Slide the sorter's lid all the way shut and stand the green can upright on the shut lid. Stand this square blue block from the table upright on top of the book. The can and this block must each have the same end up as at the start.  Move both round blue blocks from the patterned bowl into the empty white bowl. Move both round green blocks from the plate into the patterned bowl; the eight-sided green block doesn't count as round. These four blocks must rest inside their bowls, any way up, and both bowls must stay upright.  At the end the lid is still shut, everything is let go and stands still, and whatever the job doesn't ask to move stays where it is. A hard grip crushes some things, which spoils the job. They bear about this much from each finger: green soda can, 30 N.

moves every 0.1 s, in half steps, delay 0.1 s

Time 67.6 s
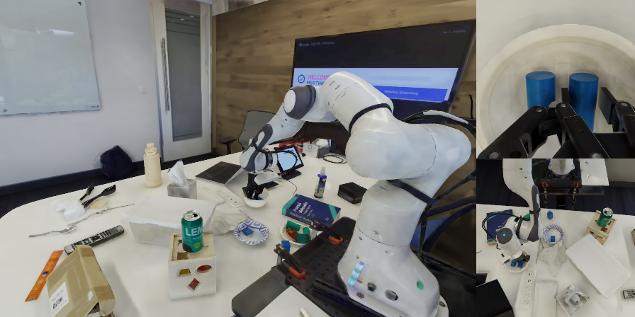C520 R524658523500600500419500441035e563518440

hold
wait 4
R500480502
R498458502
R500432498500496500500
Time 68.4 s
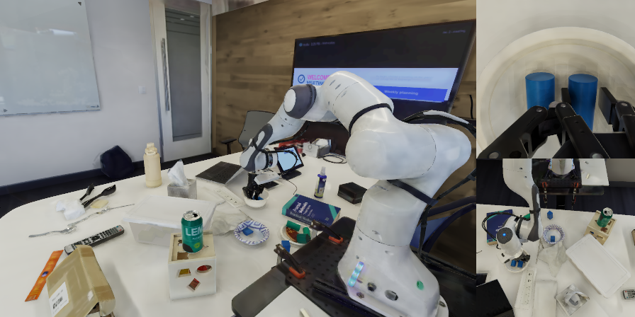C520 R524657523500600500419500441035e563517440

R504412494500492500500
R515408477498484500500
R526410461498478500500
R541424442496476500500
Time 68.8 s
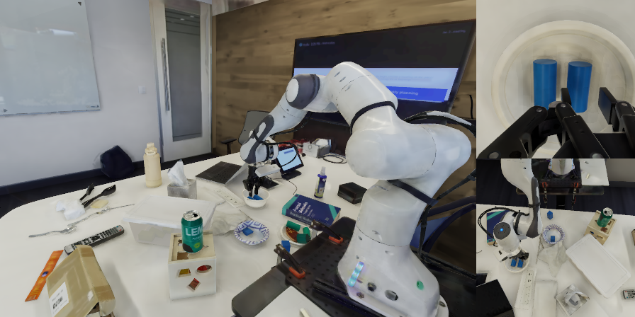C520 R525644523500600502422501437035e564506437

R551436430496474500500
R557450421498472502500
R556460419500470504500
R556470417502470504500
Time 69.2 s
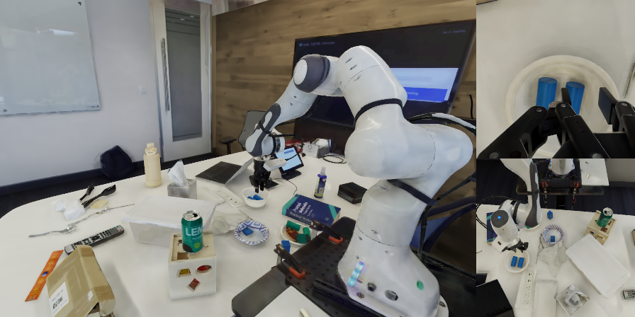C520 R532637515501600499428500430035e567495434

R555476420502468504500
R553478420504468504500
R553480422504468504500
R551482424504468504500
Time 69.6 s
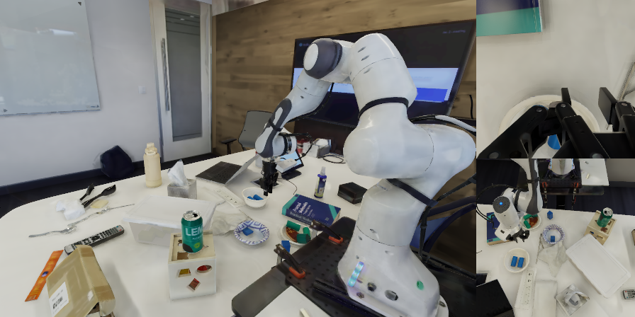C520 R541635503501600498438499422035e573486430

R551484426504468504500
R549486428506468504500
R549488430506468504500
R549488430506468504500
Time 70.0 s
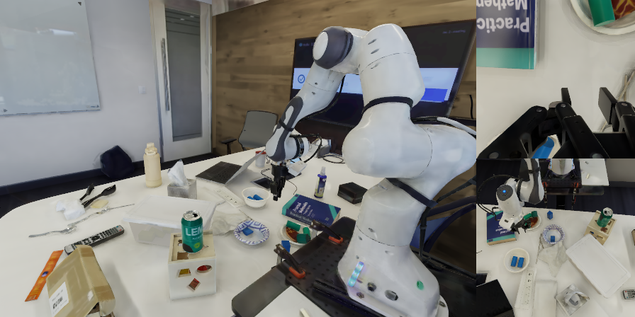C520 R551634491501600498449499414035e577479426

R545490436504470504500
R532490457506476504500
R524490465506478504500
R519490473506480504500
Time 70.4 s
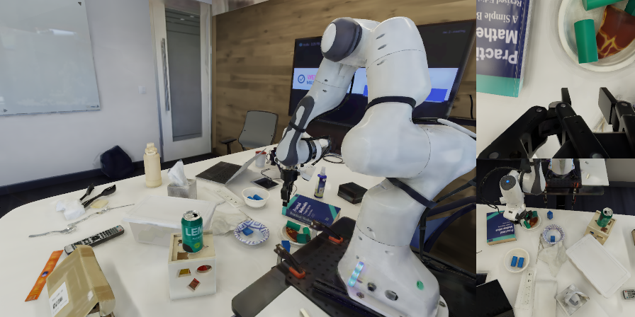C520 R558634480501600497458498409035e581475422

R519492477506480504500
R517492483506482504500
R512494493506484504500
R510494500506486504500
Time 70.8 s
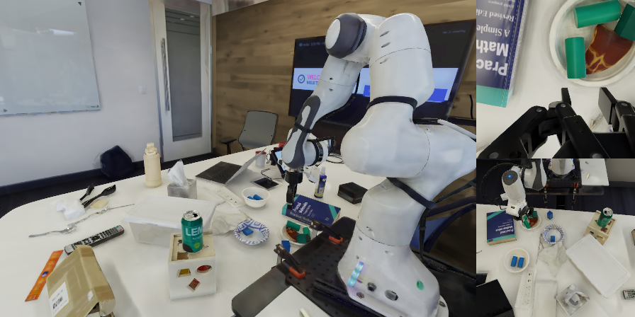C520 R562634474501600497465498406035e583473420

R506494502506488504500
R506494504506488504500
R506494504508488504500
R506494504508488504500
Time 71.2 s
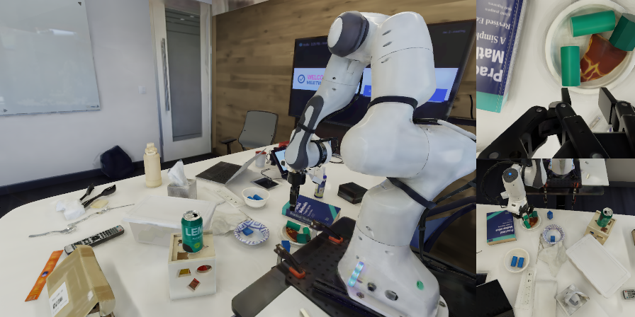C520 R564634472501600497467497406035e584472419

R504494504506488504500
R500494508506490504500
R499494514506490504500
R495494518506492504500
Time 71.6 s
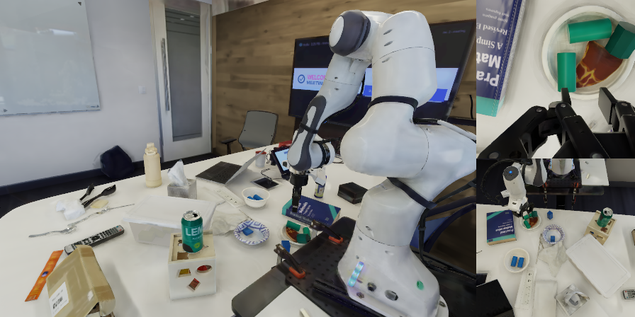C520 R566634470501600497469497405035e585472419

R493494518506492504500
R491496518506492504500
R491496518506492504500
R491496516506494502500
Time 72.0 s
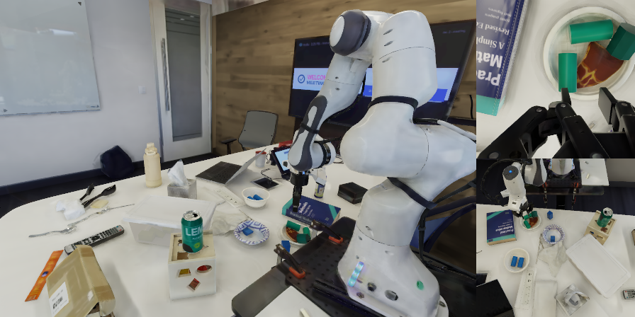C520 R566634470500600498471498404035e585471419

R493498512
R494500508
R496500504
R496500504
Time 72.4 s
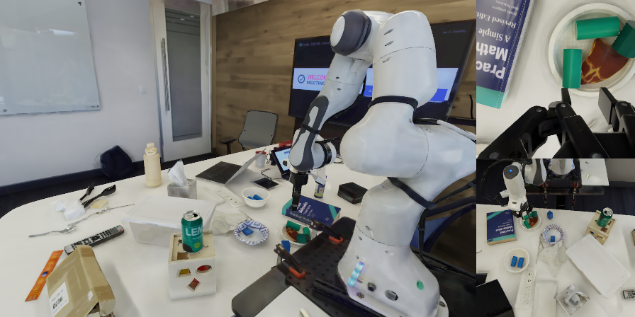C520 R565633471500600500473500404035e586471419

R498500504
hold
hold
hold
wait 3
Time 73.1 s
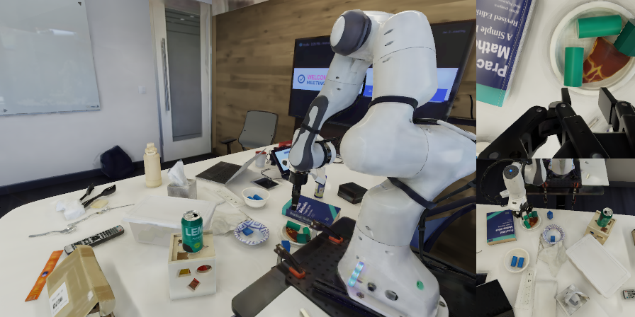C520 R565633472500600501473500404035e586471419

hold
R504520500494502502500
R508538500490500502500
R514562499484500505500
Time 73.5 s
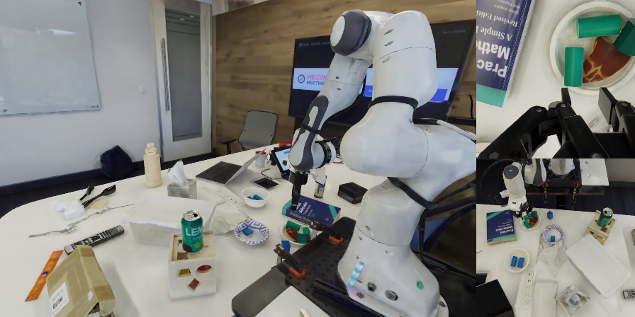C520 R565633472499600500472500404035e586472420

R518582501478500505500
R514594501480498507500
R508594502482498507500
R502580500486498507500
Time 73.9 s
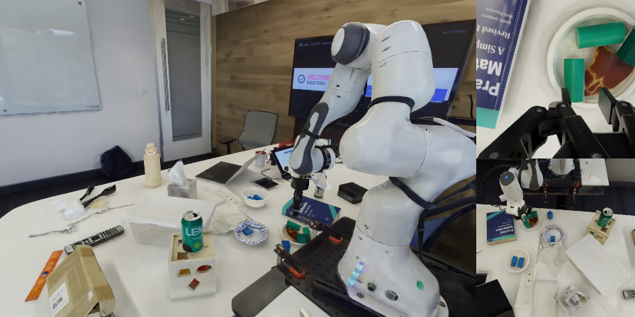C520 R568642472498600493471493405035e590478425

R496568498490498504500
R494556498494496504500
R494546498496496502500
R496540498
